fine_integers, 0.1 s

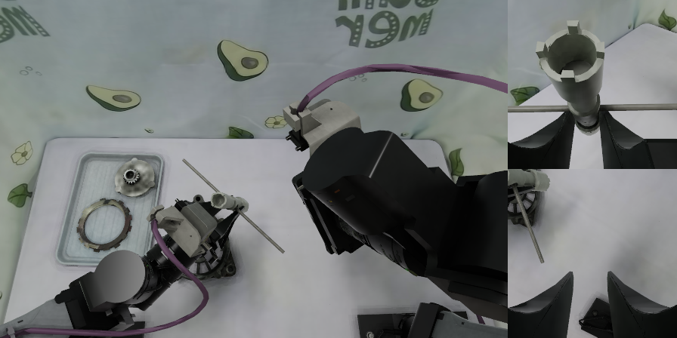R 170 -102 300, 52 28 -81, 51 -86 3, 30. L 209 24 200, 70 -72 -2, -72 -70 -4, 22. Camera 52 -5 728, 38 -1 -92, -3 -100 0
16993,-10179,29973,-27584,-7715,-9073,3047,20935,2436,20033,17642,-7869,17626,2184

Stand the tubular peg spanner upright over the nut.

18256,-16845,25442,-29210,-5526,-8104,3358,21511,3286,19081,20068,-6676,17323,536
